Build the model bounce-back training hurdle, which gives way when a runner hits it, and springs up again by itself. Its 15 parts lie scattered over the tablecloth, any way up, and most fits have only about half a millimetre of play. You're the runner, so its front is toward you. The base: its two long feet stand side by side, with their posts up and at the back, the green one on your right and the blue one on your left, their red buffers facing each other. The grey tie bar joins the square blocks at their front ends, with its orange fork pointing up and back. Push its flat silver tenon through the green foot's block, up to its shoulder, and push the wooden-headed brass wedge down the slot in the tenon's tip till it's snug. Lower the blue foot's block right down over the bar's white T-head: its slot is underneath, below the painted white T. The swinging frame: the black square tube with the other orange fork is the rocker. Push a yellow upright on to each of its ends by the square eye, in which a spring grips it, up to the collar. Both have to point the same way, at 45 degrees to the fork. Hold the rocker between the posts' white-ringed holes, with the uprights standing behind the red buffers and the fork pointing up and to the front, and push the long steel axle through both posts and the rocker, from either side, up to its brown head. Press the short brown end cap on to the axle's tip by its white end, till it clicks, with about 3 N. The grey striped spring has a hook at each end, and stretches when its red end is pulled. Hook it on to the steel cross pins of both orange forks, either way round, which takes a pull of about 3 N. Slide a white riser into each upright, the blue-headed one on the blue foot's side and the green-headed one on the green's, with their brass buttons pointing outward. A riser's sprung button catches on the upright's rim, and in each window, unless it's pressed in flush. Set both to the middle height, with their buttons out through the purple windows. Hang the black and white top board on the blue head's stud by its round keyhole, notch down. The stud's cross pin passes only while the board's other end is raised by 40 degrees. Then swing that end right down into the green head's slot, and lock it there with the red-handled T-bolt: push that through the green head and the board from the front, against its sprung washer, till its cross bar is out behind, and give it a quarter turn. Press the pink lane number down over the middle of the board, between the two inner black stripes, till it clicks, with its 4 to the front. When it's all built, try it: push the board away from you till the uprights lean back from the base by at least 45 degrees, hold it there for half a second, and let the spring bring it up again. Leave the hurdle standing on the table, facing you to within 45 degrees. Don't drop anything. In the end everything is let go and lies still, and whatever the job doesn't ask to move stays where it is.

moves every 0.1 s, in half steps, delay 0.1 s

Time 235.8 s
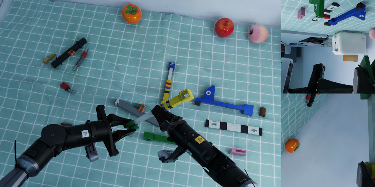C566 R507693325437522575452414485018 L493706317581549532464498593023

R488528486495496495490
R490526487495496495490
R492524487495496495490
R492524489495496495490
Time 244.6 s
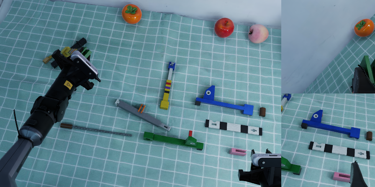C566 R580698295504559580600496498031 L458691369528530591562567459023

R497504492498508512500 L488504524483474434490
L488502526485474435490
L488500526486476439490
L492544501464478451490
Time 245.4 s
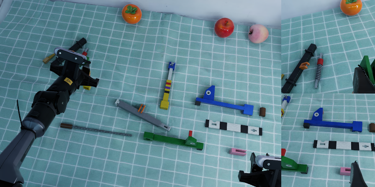C566 R580699293504561579600504492031 L456704369524551583594508468023

L488500526487460443490
L488504524486460441490
L489508522485460444490
L489518518479458443490
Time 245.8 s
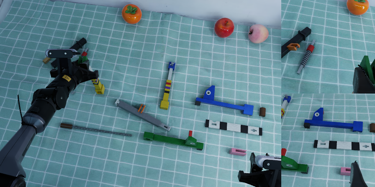C566 R580699293504561579600504492031 L455706371522553582597478488023

L490526514471452436490
L487530510469448434490
L489532506467448434490
L489530506469448436490
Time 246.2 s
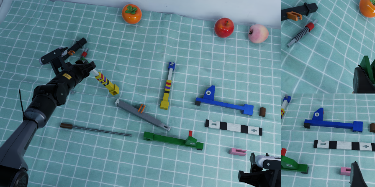C566 R580699293504561579600504492031 L453711372520559578583447519023

L489528506469446436490
L491532506467444436490
L492536503467442436490
L494546501464442441490
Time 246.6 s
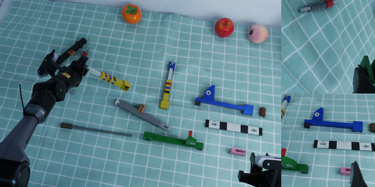C566 R580699293504561579600504492031 L451717371518568571552432552023

L497554496462442443490
L503560493460442444490
L507562491458442444490
L513562490456442442490
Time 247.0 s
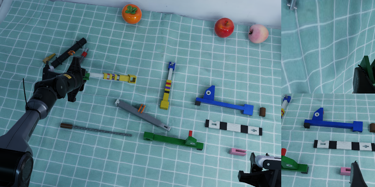C566 R580699293504561579600504492031 L451727369519577561510437577023

L518560489456442442490
L524554488455442445490
L528550487455442445490
L531548489455446447490
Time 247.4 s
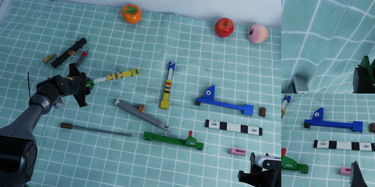C566 R580699293504561579600504492031 L454737366525585547468462587023

L531548491457448450490
L524548496470460462490
L518550501479472473490
L509544503487484484490
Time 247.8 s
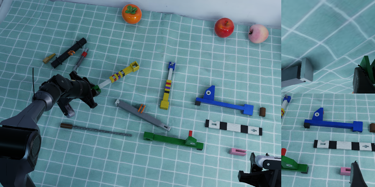C566 R580699293504561579600504492031 L458745363536586536440491580023

L500542502493490493490
L496528503498494498490
L494518503
L494510503
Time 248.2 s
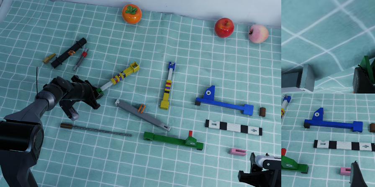C566 R580699293504561579600504492031 L459750363538586534437497577023

L494508503
L494508501
L496508501
L496508501
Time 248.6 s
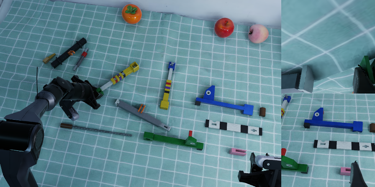C566 R580699293504561579600504492031 L459751363538586535436497577023

L498504500
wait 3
L494510499498498500490
L489520498498496502490
L491518497
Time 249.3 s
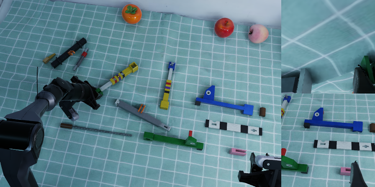C566 R580699293504561579600504492031 L458752363537586534435497576023

L496510499
hold
hold
L500502498500500500517
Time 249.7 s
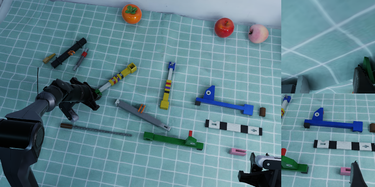C566 R580699293504561579600504492031 L458753363536586535434497575023

L500502498500500500517
L500500500500500500513
hold
hold
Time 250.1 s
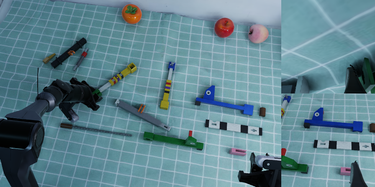C566 R580699293504561579600504492031 L458754363536586535434497575039

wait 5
R488502512496504515505 L495486495
R474502527490508528505 L489474492
R455504546482520550500 L481454483502502502500
R442508556476528565500 L477440473502506502500
R433518560471536570500 L482432464510520509500
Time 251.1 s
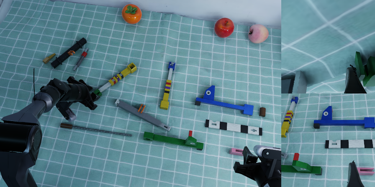C566 R575699299497566575597519487035 L455750362535586536434495575039

R426524559467538568500 L487428460517532516500
R416532556463542569500 L495426454527548526500
R412536555458544566500 L498426452536560533500
R407542550455546562500 L500430449538566536500
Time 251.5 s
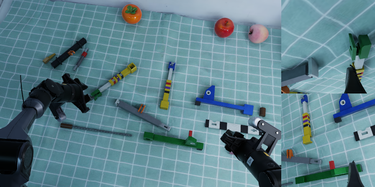C566 R563704309486575564580547463035 L453738357534585540449481584039

R402548546453548558500 L502432449539568540500
R399558539448552553500 L502434447539568542500
R396562535447554549500 L501436445540568544500
R393568526444556544500 L497440444540566544500
